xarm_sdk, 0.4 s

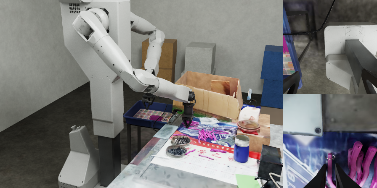R 530 100 13, 0 -2 -100, 4 100 -2, 14. L 224 201 72, -2 0 -100, -1 -100 0, 89. Base. Camera 884 -1673 888, -34 88 -34, 93 36 0
right.set_servo_cartesian([529.5, 100.3, 12.9, -179.0, 0.3, 178.0])
right.set_gripper_position(132)
left.set_servo_cartesian([224.0, 200.6, 72.1, 180.0, 0.9, -0.4])
left.set_gripper_position(841)
base.move(0.0, 0.0, 0.0)

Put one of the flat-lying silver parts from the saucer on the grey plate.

right.set_servo_cartesian([523.7, 95.2, 57.3, -180.2, 0.2, 170.6])
right.set_gripper_position(139)
left.set_servo_cartesian([223.9, 200.6, 72.1, 180.0, 0.9, -0.4])
base.move(0.0, 0.0, 0.1)
